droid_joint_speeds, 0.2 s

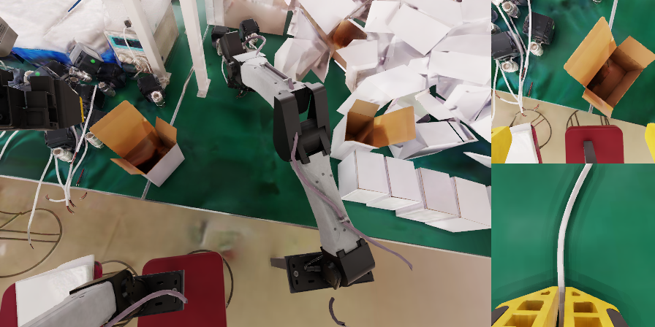R joints 18 157 138 -37 24 31, 630 -93 13, 62 -22 -76, -34 -94 -1, 4. L joints 12 77 98 -84 6 12, 276 273 305, 46 1 -89, -1 -100 -1, 94. Camera 55 2 553, 41 -10 -91, -12 -99 5

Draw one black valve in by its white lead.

[0.15, -0.42, -0.68, 0.22, 0.06, 0.10, 1.00, 0.00, 0.00, 0.00, 0.00, 0.00, 0.00, 0.00]
